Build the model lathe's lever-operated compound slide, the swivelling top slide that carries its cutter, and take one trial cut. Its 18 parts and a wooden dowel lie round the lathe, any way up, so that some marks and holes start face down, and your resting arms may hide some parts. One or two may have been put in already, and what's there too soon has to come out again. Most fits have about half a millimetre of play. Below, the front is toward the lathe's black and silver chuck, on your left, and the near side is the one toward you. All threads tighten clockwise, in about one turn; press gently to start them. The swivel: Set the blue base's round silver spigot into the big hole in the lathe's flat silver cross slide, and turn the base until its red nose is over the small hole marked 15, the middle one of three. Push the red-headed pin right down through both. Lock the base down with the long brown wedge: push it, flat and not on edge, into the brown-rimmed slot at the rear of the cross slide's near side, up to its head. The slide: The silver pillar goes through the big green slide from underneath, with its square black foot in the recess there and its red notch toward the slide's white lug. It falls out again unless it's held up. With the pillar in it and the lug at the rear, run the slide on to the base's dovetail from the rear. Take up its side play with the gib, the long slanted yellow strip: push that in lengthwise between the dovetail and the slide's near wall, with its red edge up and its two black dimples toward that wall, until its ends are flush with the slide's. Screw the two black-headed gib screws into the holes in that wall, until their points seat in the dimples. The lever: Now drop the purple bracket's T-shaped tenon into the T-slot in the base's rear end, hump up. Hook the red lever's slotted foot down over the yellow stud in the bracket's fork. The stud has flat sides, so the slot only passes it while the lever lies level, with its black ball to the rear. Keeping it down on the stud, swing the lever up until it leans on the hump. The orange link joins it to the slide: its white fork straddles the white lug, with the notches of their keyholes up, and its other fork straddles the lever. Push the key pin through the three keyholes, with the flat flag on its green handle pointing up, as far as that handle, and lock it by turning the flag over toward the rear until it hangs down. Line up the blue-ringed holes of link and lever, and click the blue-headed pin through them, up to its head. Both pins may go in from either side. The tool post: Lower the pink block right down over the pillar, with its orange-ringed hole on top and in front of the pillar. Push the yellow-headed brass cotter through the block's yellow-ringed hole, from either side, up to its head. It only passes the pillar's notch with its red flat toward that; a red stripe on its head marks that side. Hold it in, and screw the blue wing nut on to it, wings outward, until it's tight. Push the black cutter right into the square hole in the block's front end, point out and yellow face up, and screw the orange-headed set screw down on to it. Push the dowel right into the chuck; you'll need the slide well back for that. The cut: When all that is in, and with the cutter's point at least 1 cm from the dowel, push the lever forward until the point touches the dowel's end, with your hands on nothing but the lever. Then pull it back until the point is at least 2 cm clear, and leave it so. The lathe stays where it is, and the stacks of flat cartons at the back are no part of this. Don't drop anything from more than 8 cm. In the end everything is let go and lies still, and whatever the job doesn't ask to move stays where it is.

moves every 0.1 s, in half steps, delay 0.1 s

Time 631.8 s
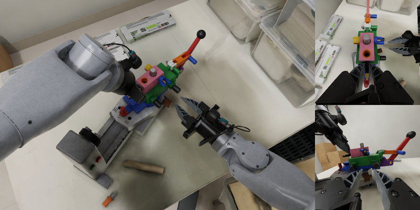C563 R511676346431500572571515568029e602643247 L482666348531590531570501428010e430580263

R510500514506502494500
R507500515507500492500
R509498518506500494500
R509498516506502494500
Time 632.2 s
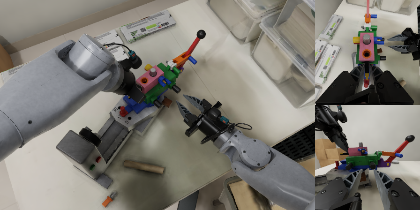C563 R512676348431500572572508569029e603643248 L482666348531590531570501428010e430580263

R507498515508502494500
R507498515508500494500
R507500515506500494500
R505498510
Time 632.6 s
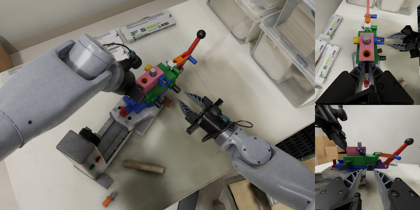C563 R513676350431500572572501569029e603643249 L482666348531590531570501428010e430580263

R504498508
R504498506
R504498506
R504498506
R502498505
R502500505
R503500503
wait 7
R490500509
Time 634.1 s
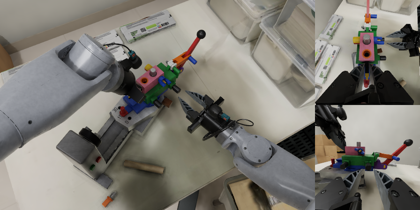C563 R514676351431500572572500569029e603643250 L482666348531590531570501428010e430580263

R484500516
R482500515
R486500510
R487500508
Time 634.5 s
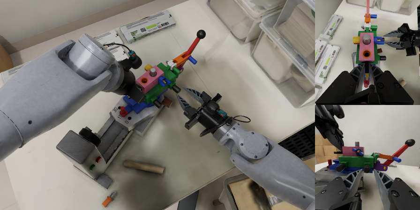C563 R512675354431499573573499569029e601644252 L482666348531590531570501428010e430580263

R488502504
R490502505
R490502505
R490502505
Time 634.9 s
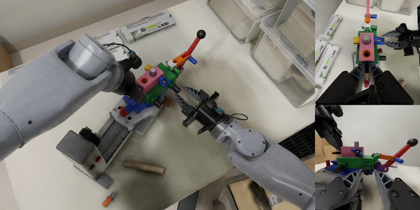C563 R510675356431499573573499569029e600645253 L482666348531590531570501428010e430580263

R490502505
R491502501498500499470
R494502498497500501470
R498502499499500502483
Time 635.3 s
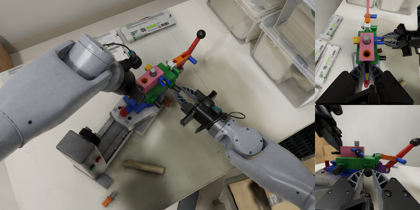C563 R509675356431500572572499569017e599646254 L482666348531590531570501428010e430580263

R498502499500500500484
R500502500498500499484
hold
hold
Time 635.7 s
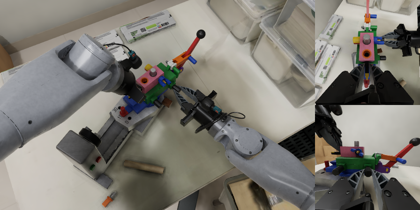C563 R509675356431500572572500569017e599646254 L482666348531590531570501428010e430580263

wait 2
R499502497 L501502498
R495502496 L499502497
R495502496 L497502497
R495502496 L496502494
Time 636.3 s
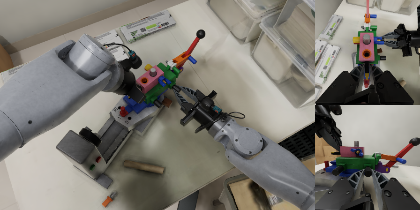C563 R509675356431500573573500569017e599646254 L482666348531590531570501428010e430580263

R496502494 L496502494
R496502494 L498502495
R495502496 L497502497
R495502496 L495502496
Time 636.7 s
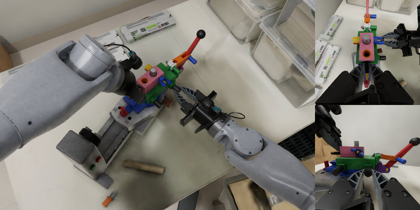C563 R509675356432500573573500568017e599646254 L482666348531590532569501428010e430580263

R495502496 L495502496
R495502496 L497500497
R495502496 L497500497
R495502496 L495502496
R495500496 L495502496
R495500496 L497502497
R495502496 L497500497
R495502496 L497502497
R495502496 L495502496
R494502494 L495502496
R492502493 L497502497
R492502493 L497500497
R492502493 L497502497
R492502493 L495502496
R492502493 L495502496
R492502493 L497502497
R492502493 L497500497
R492502493 L495502496
R492502493 L495502496
R492502493 L497502497
R494502494 L497500497
R494502494 L497502497
R492502493 L495502496
R492502493 L495502496
R495502496 L498502499
R498500499 L500500500
R500500500 L502502501
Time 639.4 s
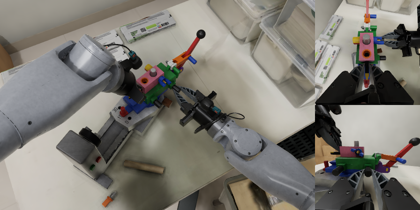C563 R509675356432500573573500568017e599646253 L482666348531590532569501428010e430580263

R500500500483498517490
R500500500466498537490
R498500499462500542490
R498500499462500542490
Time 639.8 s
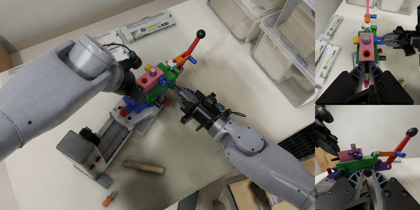C563 R509675356431500572570524567017e598647253 L482666348531590532570501428010e430580263

R498500499460500541490
R498500499460500541490
R498500499460500543490
R498500499460500543490
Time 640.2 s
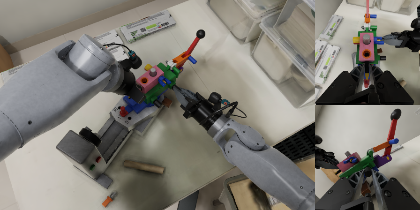C563 R509675357431500572557562554017e596648250 L482666348531590532570501428010e430580263

R498500499479500524490e481510483
R500500500496500505490e488508487 Le504492501
Le504492501
hold
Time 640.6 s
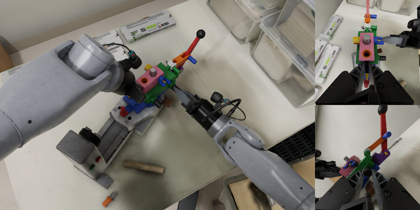C563 R509675357431500572547576545017e593650248 L482666348532590531570500428010e430580263

hold
hold
R498500499480500521490
R498500499460500541490
R500500500476502527490
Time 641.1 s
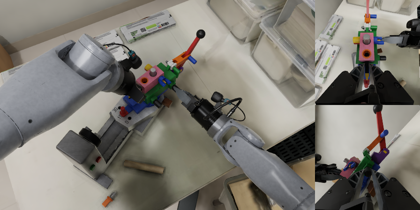C563 R509675357431500572538585537017e592650247 L482666348532590531570501428010e430579263

R500500500495502507490
hold
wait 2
R500500500500500500514 L500500500500500500514
R500500500500500500513 L500500500500500500512
